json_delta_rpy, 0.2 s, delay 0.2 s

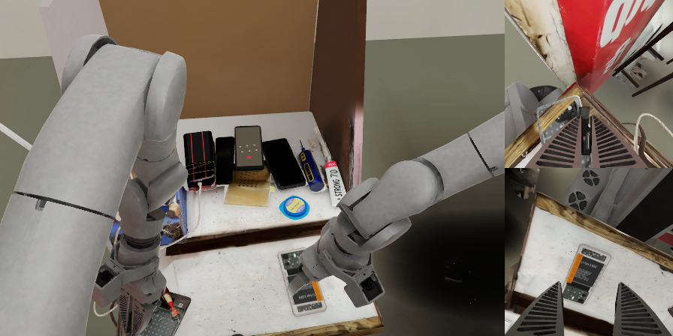R 388 -73 96, 27 16 -95, -51 86 0, 83. L 333 290 33, -26 22 -94, 65 76 0, 11. Camera -64 49 906, 69 -2 -73, -5 -100 -2

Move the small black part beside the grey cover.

{"right": {"grip": 0.70}, "left": {"position": {"x": -1.5, "y": -5.6, "z": 0.1}, "rotation": {"roll": -0.1, "pitch": 0.0, "yaw": 2.4}, "grip": 0.06}}
